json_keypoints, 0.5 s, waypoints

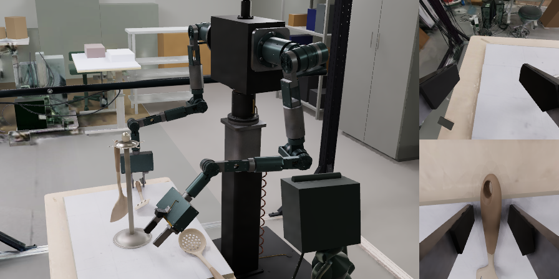R 436 -303 16, 1 6 -100, -98 20 0, 43. L 602 411 179, 74 1 -67, 1 -100 -1, 80. Base. Camera 999 1657 978, -41 -85 -34, -90 43 0
{"right": {"points": [434.4, -310.9, 136.0, 466.5, -309.3, 16.2, 405.0, -297.0, 16.3]}, "left": {"points": [512.5, 410.1, 259.6, 601.8, 361.2, 178.7, 601.3, 461.2, 179.6]}, "base": [0.0, 0.0, 0.000]}

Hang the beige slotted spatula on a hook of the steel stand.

{"right": {"points": [434.5, -311.0, 136.0, 445.6, -305.2, 16.2, 426.0, -301.2, 16.3]}, "base": [0.1, 0.2, 0.001]}
